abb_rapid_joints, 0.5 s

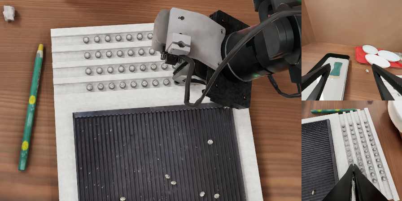R joints 15 98 47 -25 -32 -65, 280 -81 34, 7 57 -82, 99 -11 1, 5. L joints 5 2 1 -5 3 -5, 243 265 178, 100 5 -9, 6 -99 11, 95. Camera 4 8 730, 33 -7 -94, 1 -100 7
T_ROB_R: MoveAbsJ [15.5,97.8,47.5,-25.0,-31.9,-64.5], vmax, fine, tool0;
T_ROB_R: g_MoveTo 4.7;
T_ROB_L: MoveAbsJ [4.7,1.7,1.4,-4.8,2.7,-5.4], vmax, fine, tool0;
T_ROB_L: g_MoveTo 95.4;

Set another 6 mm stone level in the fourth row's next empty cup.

T_ROB_R: MoveAbsJ [15.2,97.5,47.3,-25.5,-32.9,-64.1], vmax, fine, tool0;
T_ROB_R: g_MoveTo 1.5;
